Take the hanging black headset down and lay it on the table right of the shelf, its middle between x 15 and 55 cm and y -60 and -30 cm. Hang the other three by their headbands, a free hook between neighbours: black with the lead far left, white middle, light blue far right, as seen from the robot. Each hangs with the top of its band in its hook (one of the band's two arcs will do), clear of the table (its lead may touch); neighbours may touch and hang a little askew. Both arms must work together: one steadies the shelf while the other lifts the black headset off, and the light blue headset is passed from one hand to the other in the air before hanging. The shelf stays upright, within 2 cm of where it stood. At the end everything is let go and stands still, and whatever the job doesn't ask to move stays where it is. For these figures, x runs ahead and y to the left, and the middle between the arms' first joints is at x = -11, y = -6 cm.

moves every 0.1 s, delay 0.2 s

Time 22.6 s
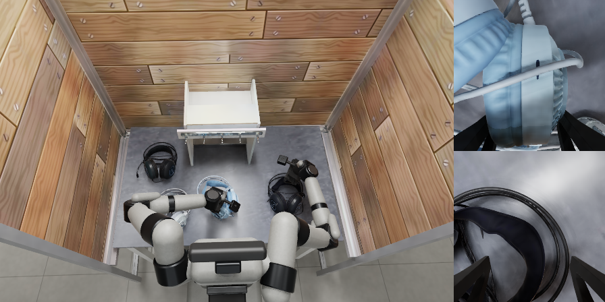C561 R585829394471595509544505590074e594758302 L494827351492599492461489409051e429739321

R488494498503499501500 L505496507505502500490
R494497498 L504496505503501499490
R493496499502500500500 L503496506504501499490
R490495499503500501500 L503496506505502500490
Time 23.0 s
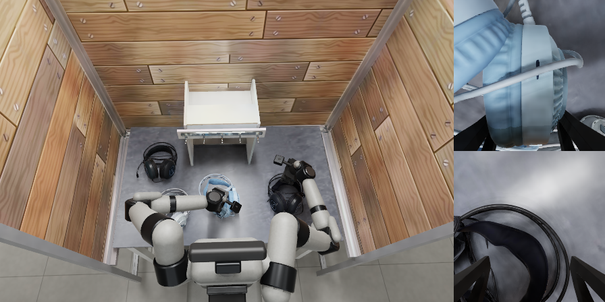C561 R580826394470595513542500591074e595759299 L496827352491600497458493410051e430739321

R487493499504499501500 L504496506505503500490
R488494499504499501500 L506496506505503500490
R488494499503499501500 L506495507505503500490
R488494499503500500500 L505496507505503500490
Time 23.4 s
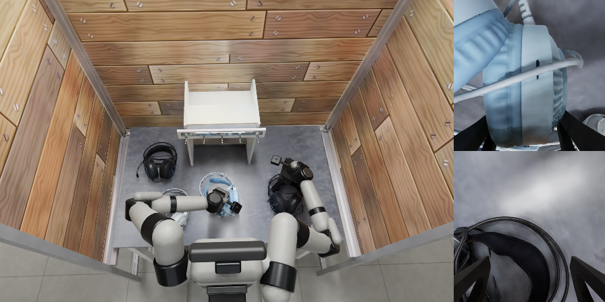C561 R575824395469593518541496591074e595760297 L496827354490600502455497410051e430738322

R488493499504500500500 L504496508506502500490
R487494499504499501500 L504496507505502500490
R494497498 L502497505503501500490
R493496499502500500500 L502496506504502500490
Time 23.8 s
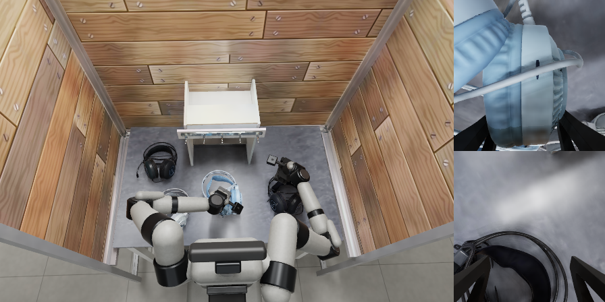C561 R570821395468592522539491592074e595761295 L498826355490599507452502412051e431738322

R490494500503499500500 L503497507505502500490
R487493500504498501500 L504497507505502500490
R487494499503499501500 L505496508505502500490
R487494499503499500500 L504496507505503500490
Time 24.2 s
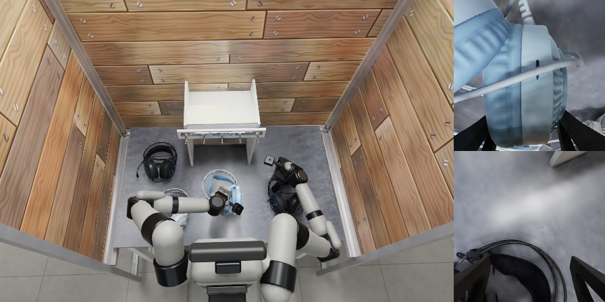C561 R566819395467591526538488592074e595762294 L498826356490599512450505414051e432738323

R486493500504499500500 L504496508506503500490
R486495499504499501500 L504496508506502500490
R486496498503499501500 L504496508505502500490
R492498499 L503496506504501500490
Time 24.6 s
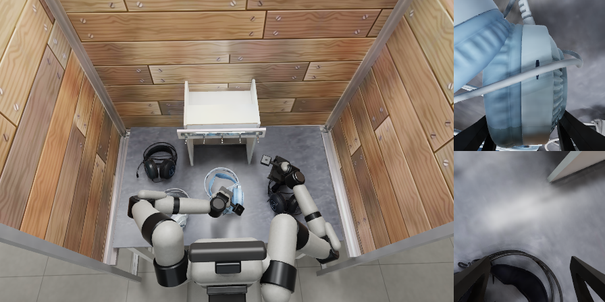C561 R561816395466589530536483592074e595763293 L500826357490598517446509416051e433738323

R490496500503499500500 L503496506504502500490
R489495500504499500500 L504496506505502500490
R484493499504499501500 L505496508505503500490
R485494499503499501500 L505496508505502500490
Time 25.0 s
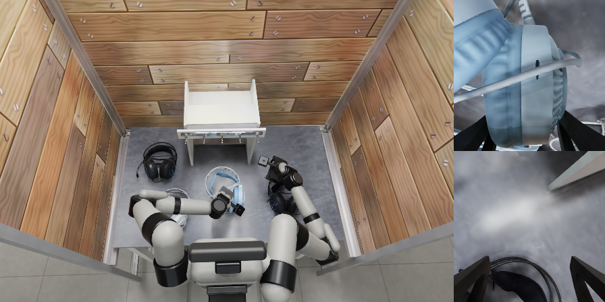C561 R558815395465588533535480591074e595764292 L500825358490597522444512418051e434738324

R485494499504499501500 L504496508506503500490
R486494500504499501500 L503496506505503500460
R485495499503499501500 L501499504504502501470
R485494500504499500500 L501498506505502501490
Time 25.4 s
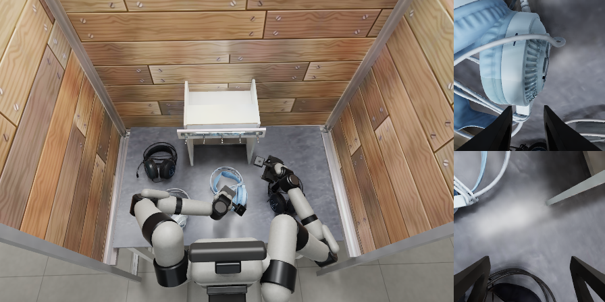C561 R552812395463585537534475591074e594765291 L502824360491595528441518421019e435737324

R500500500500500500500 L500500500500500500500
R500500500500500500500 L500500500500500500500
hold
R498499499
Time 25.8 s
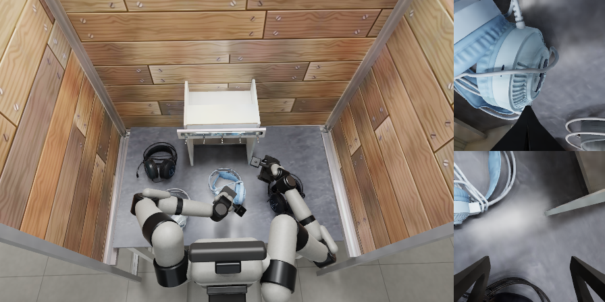C561 R549810395463584540533472590074e593766290 L503824361490594532439520423000e435737325

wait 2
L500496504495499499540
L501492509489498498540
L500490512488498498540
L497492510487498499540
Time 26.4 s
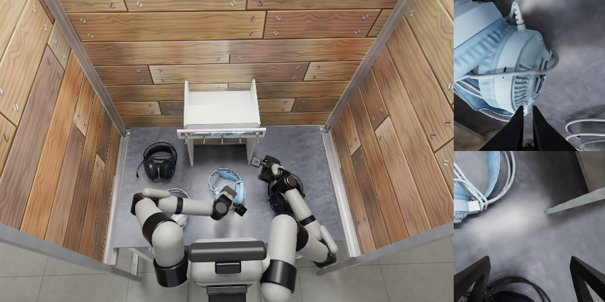C561 R549810395463584540533472590074e593766290 L504823362492596528440518422018e435737325

L498495508484498500527
L497495508488498500513
L499497506492499501500
L501498502492500501500
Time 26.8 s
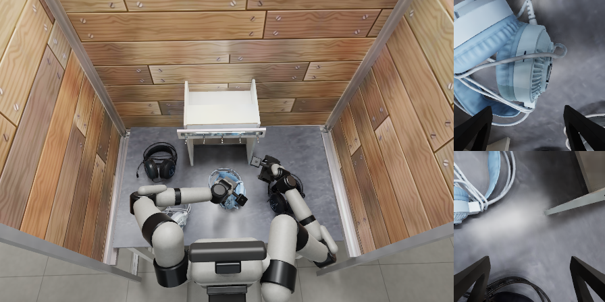C561 R548810395462584540533472590074e593766290 L504820367493599510442505418068e434735326

L502498504493500501500
L502497504494500501500
L503497503493500501500
L503497503493500500500
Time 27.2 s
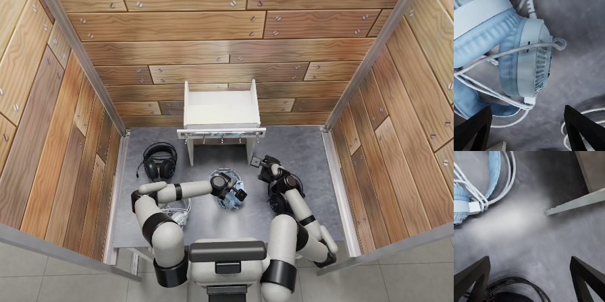C561 R548810395462584540533472590074e593766290 L503820368492600501443496418068e436734327

L503497504494500500500
L502497503494500501500
L503497503493500501500
L503496504493500500500
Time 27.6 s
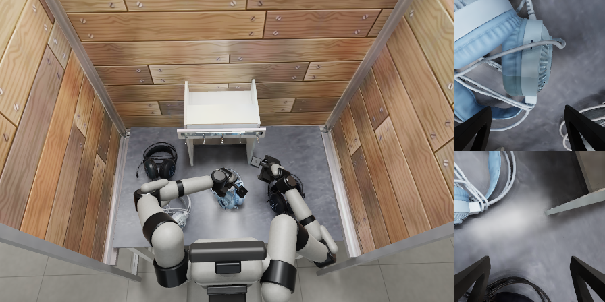C561 R548810395462584540533472590074e593766290 L504819370491599492443488418068e438734329

L503497504493500500500
L502497503493500501500e511491507
L503498501496500500500e510489506
L503496502
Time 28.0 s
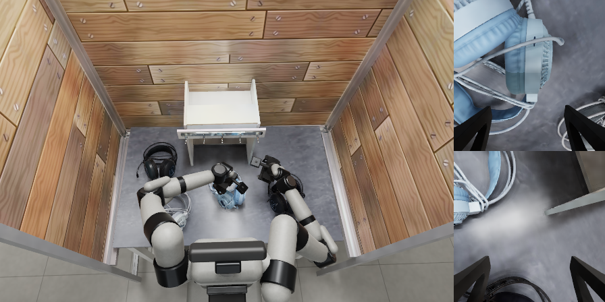C561 R548810395462584540533472590074e593766290 L504819371490598483444480419068e441734330

L503499499
L502500498
L501500498
hold
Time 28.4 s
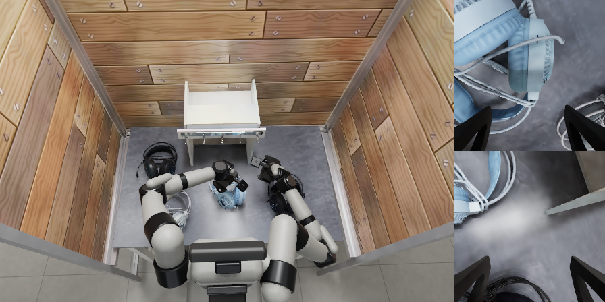C561 R548810395462584540533472590074e593766290 L504818372490598482445479419068e443732332

hold
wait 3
L499506499
L499512497500501500500
L497516496
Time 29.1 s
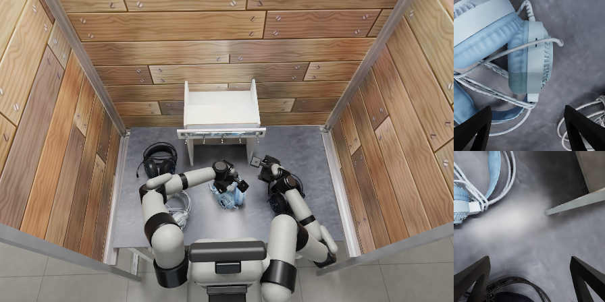C561 R548810395462584540533472590074e593766290 L505818372490598481444479420068e443732332

L498517495
L499514497500501501500e505503500
L499514498e505502501
L500513497500502500500
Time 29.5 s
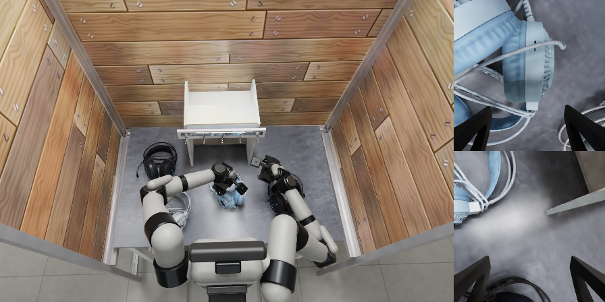C561 R548810395462584540533472590074e593766290 L504823371490598481443479420068e443734331

L501513498
L499516496
L499514496
L499512497
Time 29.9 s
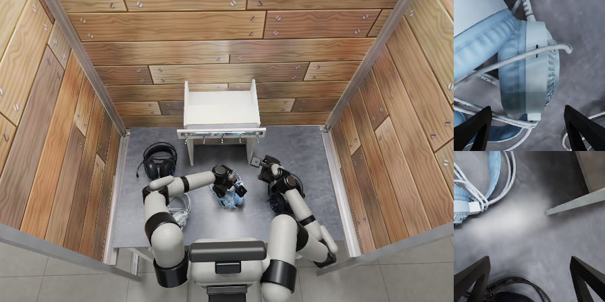C561 R548810395462584540533472590074e593766290 L503828370489598481442479421068e445735331

L500513499
L499516498
L499511497
L500505499501501500460
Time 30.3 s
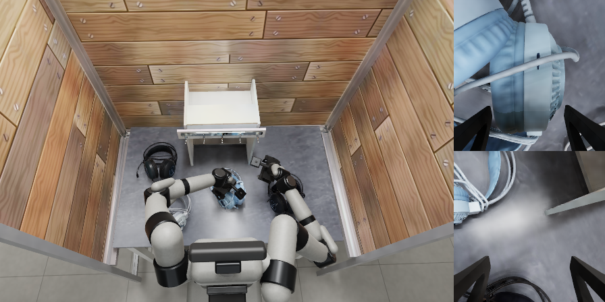C561 R548810395462584540533472590074e593766290 L503833369489598481442479421068e445737331

L501501501501501500460
L500501501501501500460
L500501500500501500460
L500501501500501500460
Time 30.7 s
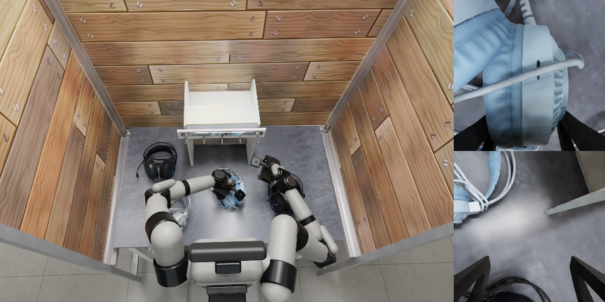C561 R548810395462584540533472590074e593766290 L502835368489598481442479421052e446739330

L500500500500500500460
R494498500502499500500 L500496499
R489495501503499501500 L500491498
R485493500504498501500 L501487497
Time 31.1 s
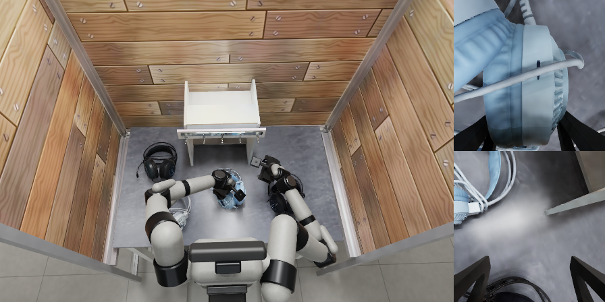C561 R548810395463584540533471590074e593766290 L503835368489598482441479422052e446739330

R486493501504499501500e501499501 L499486498
R485493500504499501500e501498501 L497485500501499500490
R488494500503499501500 L498487500
R490491502503498501500 L498491498502500499490
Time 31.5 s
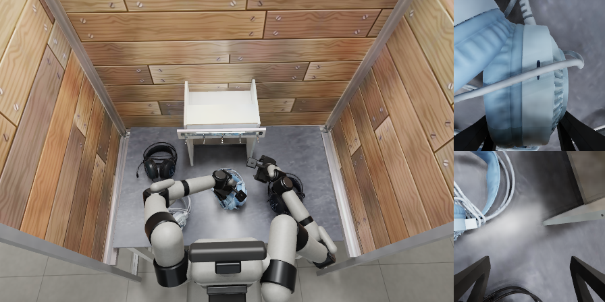C561 R543809395461581544532467589074e592767290 L504832367490598482440479422052e444737330

R488493501503498501500 L497493497503500498490
R486491502505498500500 L497495495504500497490
R485490502505498500500 L496495497505500497490
R485490502504499501500 L497495497505500497490
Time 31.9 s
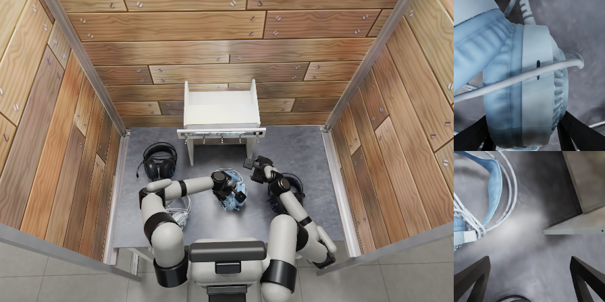C561 R538807394459579546530464588074e592767290 L503829365492599485439483423052e441735330

R488491502504499501500 L497495499504500498490
R488491503504499501500 L497496500505500498490
R487492502504498501500 L497497500507501497490
R484491501505498501500 L497498498507501496490
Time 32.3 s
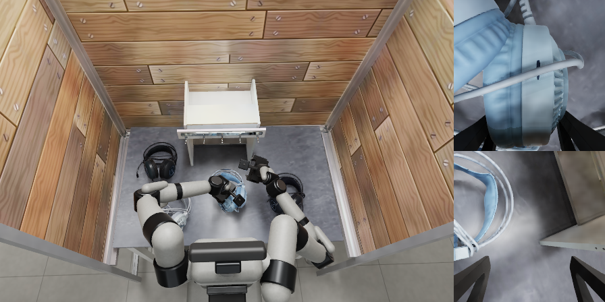C561 R533804394458576549529460587074e591768290 L503829362495599490438489423052e437734328

R486489503505498501500 L496498498507501497490
R485490502504498501500e501497505 L496498498506500497490
R488491503504499501500e502496505 L498498497505500497490
R493493502503499501500 L500497500511501497490
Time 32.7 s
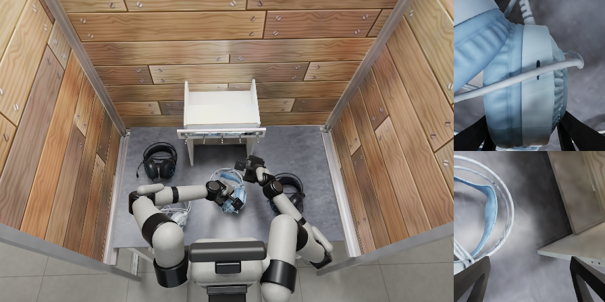C561 R528802394456573552528456585074e590769290 L502829361500600499436499423052e433734326

R499498501 L501496501517502498490
L504494502516502500490
L505491508513501501490
L506490513512501502490
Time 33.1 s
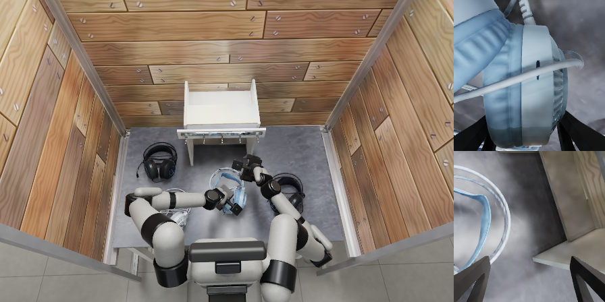C561 R525800395455571554528453584074e590768291 L502829359502599514434512426052e431733324

Re505494503 L509489510510501501490
Re506493504 L509491508509501500490
L507493508509501501490
L506492509509501501490
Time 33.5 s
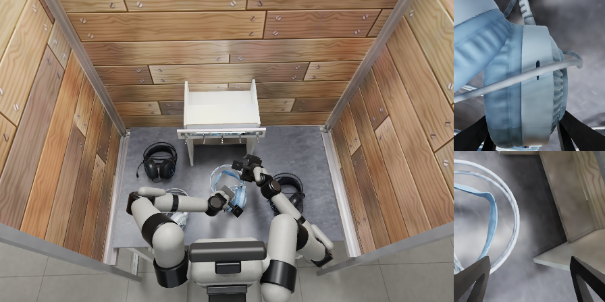C561 R525800395455571554528453584074e591767291 L503827362499596528433519429052e433733325

L507492509508501501490
L505492509507500501490
L504493509507500501490
L503494507505500500490
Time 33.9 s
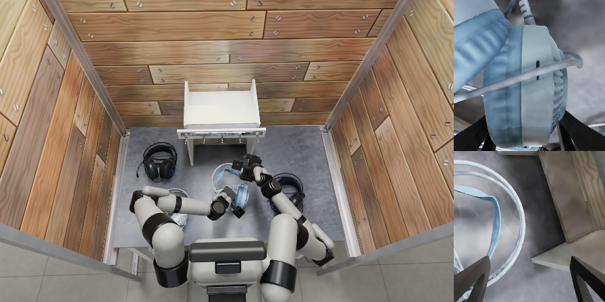C561 R525799395455571554527453584074e591767292 L504826363497593536431524432052e436734326

Re505494503 L503494507506500501490
Re505493504 L503494509507500501490
L505493508507500501490
L505492508507500501490
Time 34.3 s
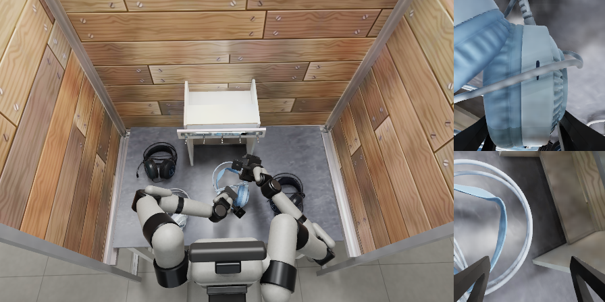C561 R524799395454570554527453584074e592766292 L505825364495591542430527434052e438734327

L504493508507500501490
L504493508507500501490
L504493509507500501490
Re505493504 L503494507505500501490
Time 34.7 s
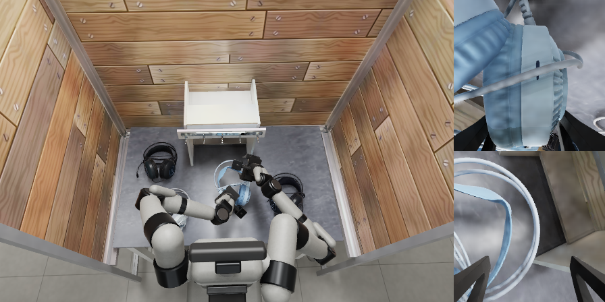C561 R525799395454571554527453584074e593765293 L506824366494587549429531437052e440735328

Re505493503 L502495505
L500496504e498501499
L500496505e498502499
L499497504
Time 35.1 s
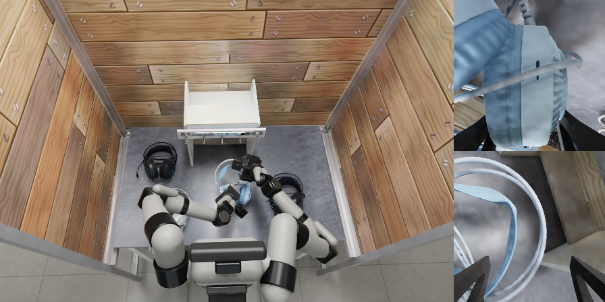C561 R524799395454571554527453584074e594763294 L507823367493584553428533439052e442735328

L499497504
L500498503
L500498502
L500499501
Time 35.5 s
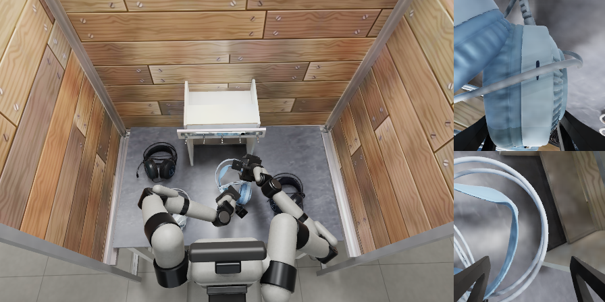C561 R525799395454571554527453584074e594763294 L508823367493584554428533439052e442736328

L499499501
hold
hold
hold
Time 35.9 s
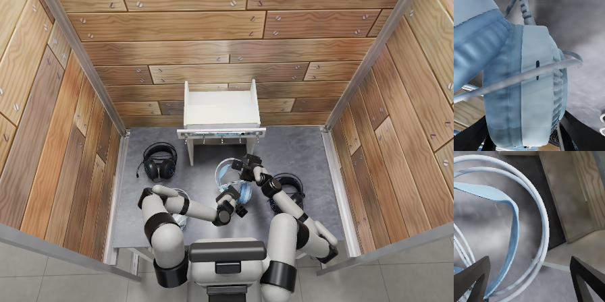C561 R525799395455571554527453584074e594763294 L507823367493584554428533439052e442736328

hold
R497504503
R494508506
R492509508
R490506510501500502500
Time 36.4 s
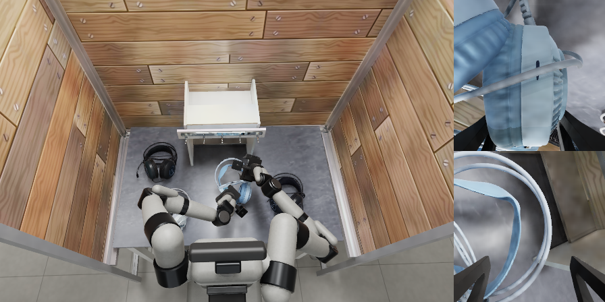C561 R525801395455572553527454584074e593763294 L507823367493584554428533439052e442736328

R491503508
R490503508
R489505509
R489506510
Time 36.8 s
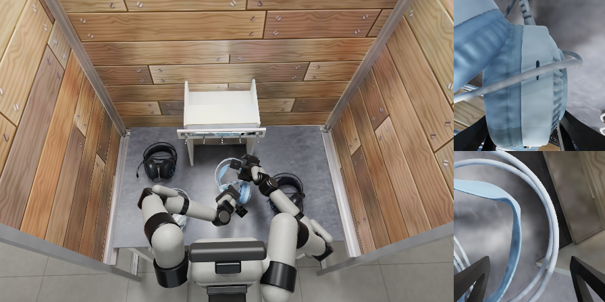C561 R523805398455572553529455585074e590765296 L507823367493584554428534439052e442736328

R490505509
R489504509
R489505510
R489506510
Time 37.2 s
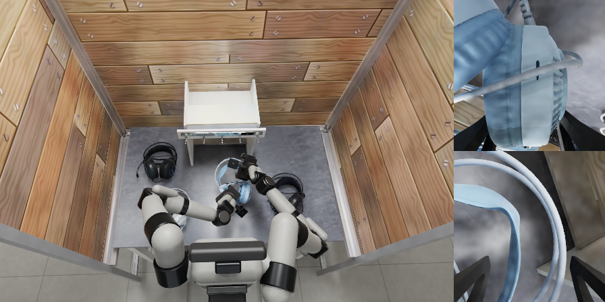C561 R520809400455572553529455585074e587767299 L507823367493584554428534439052e442736328

R492502506501499501460
R494497503501499501460
R495495502501499501460
R498497501501499500460
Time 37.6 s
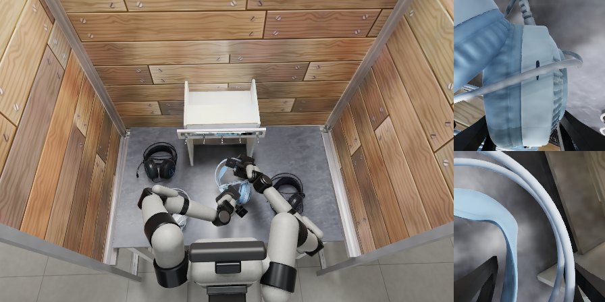C561 R518812403455571553530455584055e584768300 L508822367493584554429534438052e442736328

R498498500501499500460
R498498500501499500460
R498498500 L500501500500501500519
R498498500 L500500500500501500519
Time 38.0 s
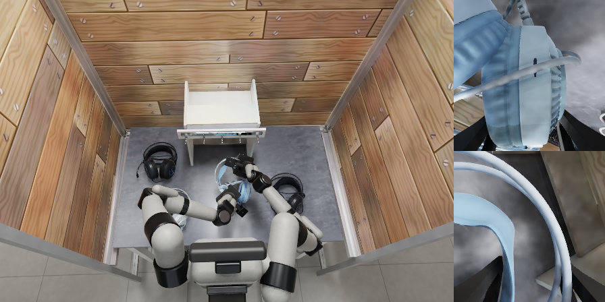C561 R517811403454571554530455584050e583769301 L508822368493584554429534438052e442736328

L499500500500500500517
R499500500500500501460 L497503498
R499500500500500500460 L499503498
R500499500500500500460 L499502498
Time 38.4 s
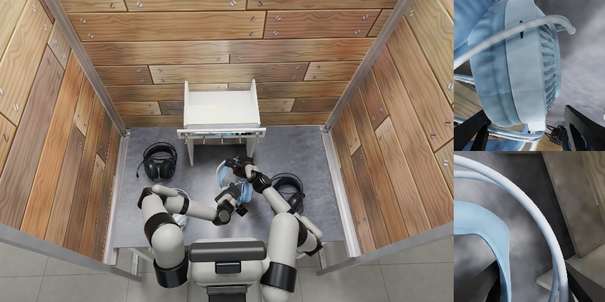C561 R517812403454571554529455584047e583769301 L508822368494583555429535439069e442735328

hold
L500496496
L500491493
L501487490
L500486492
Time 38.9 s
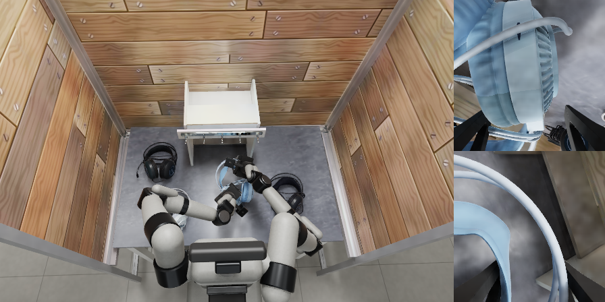C561 R517812403454571554529455584047e583769301 L508821367494584554429534439069e442735328

L499487493
L496488494500501500500
L493489494499501499500
L490490493498501500500
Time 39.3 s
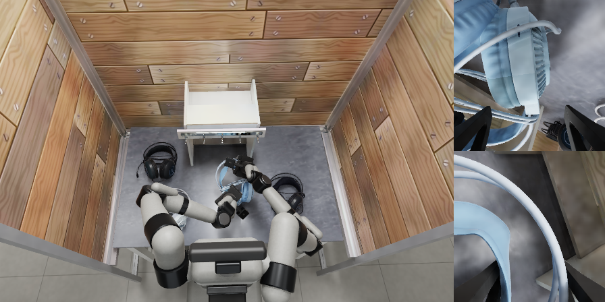C561 R517812403454571554529455584047e583769301 L508816363494584553429534439069e441731329

L490491492497501500500
L495494494
R501497500502500501490 L491500497497501500500
R503495499504501501490 L488502498496502499500
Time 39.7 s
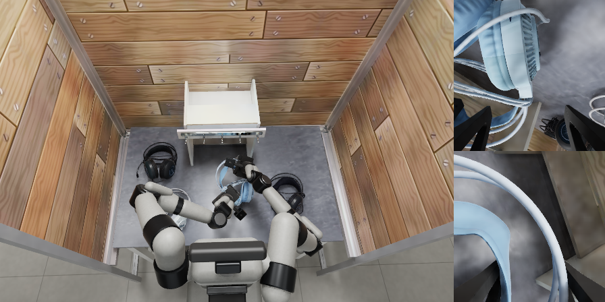C561 R517812403454571554529455584047e583769300 L505812361495585552428533439069e437727327

R504494498505501502490 L485502499495502499500
R502494497505501502490 L484501500496501499500
R503495498505501502490 L485501499496502499500
R503494498505501502490 L486500499495502498500
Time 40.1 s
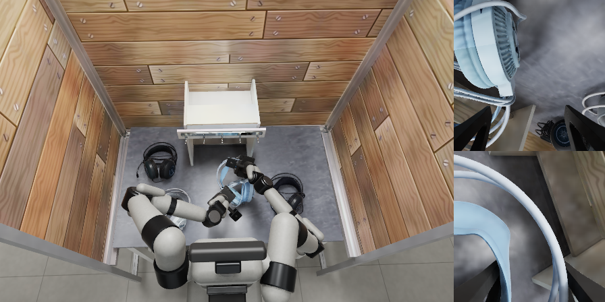C561 R518810403454568557530452582047e584769299 L500813359497588547427530439069e431725325

R504494498505501501490 L486500500495501498500
R503493498506501501490 L485500500496501499500
R501495499505500501490 L491500499
R502496499504500501490 L491499500497501499500
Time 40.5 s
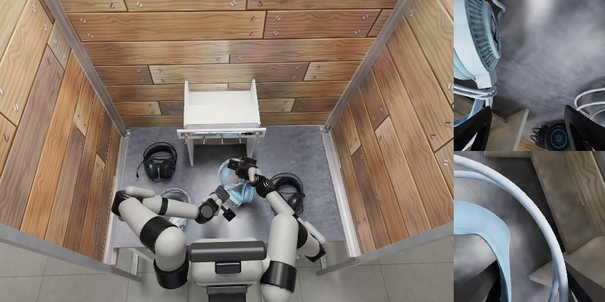C561 R520808402454564561532448579047e586770295 L494814359499591541426527438069e425722321

R504495498505501502490 L491499499496502498500
R504492498506501502490 L485500501496502498500
R502493497505501502490 L485500500496502498500
R502494497505501502490 L485500500496501498500
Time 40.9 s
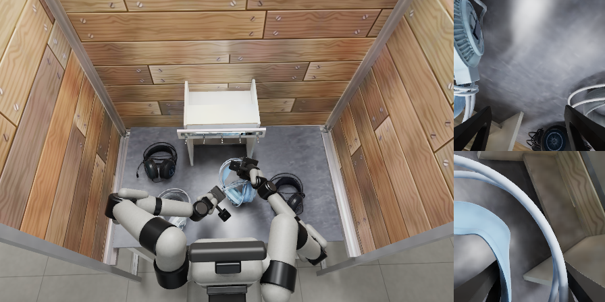C561 R521807402453560565534444576047e587770293 L490815358501593536425524439069e421719317

R504493498506501502490 L486500500496501499500
R504493498506501502490 L486500500496502499500
R503494497505501502490 L486500501496502498500
R501495498504501501490e504497497 L488500503
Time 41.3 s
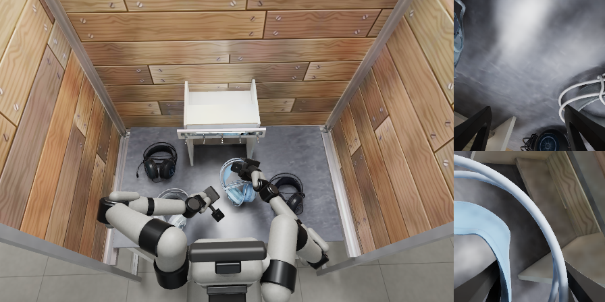C561 R523805401453555569536440572047e588770290 L484815356504596529423522440069e417715313

R501494498504501501490e505497497 L488500502498500499500
R502493498505500502490 L490500500496501499500
R502492498506500502490 L485500501496501499500
R504493498505501502490 L483500502496501499500
